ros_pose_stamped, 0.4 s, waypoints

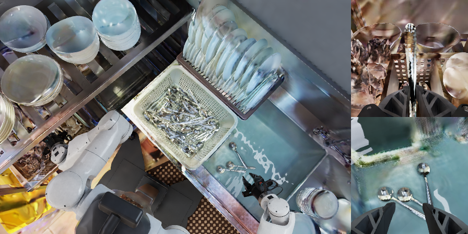R 353 -427 181, 38 45 -81, 77 -64 0, 36. L 96 568 153, 20 80 -57, 97 -26 -3, 6. Camera 233 -88 1367, 19 9 -98, 45 -89 0
right_pose: {position: {x: 0.3525, y: -0.4267, z: 0.1811}, orientation: {x: -0.861, y: -0.403, z: -0.280, w: 0.133}}
right_gripper: {position: 0.0363}
left_pose: {position: {x: 0.0961, y: 0.5681, z: 0.1526}, orientation: {x: -0.705, y: -0.535, z: -0.362, w: 0.293}}
left_gripper: {position: 0.0061}

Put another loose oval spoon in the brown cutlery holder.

right_pose: {position: {x: 0.3526, y: -0.4264, z: 0.1812}, orientation: {x: -0.861, y: -0.403, z: -0.280, w: 0.133}}
right_gripper: {position: 0.0373}
left_pose: {position: {x: 0.1007, y: 0.5776, z: 0.1217}, orientation: {x: -0.724, y: -0.561, z: -0.306, w: 0.258}}
left_gripper: {position: 0.0000}
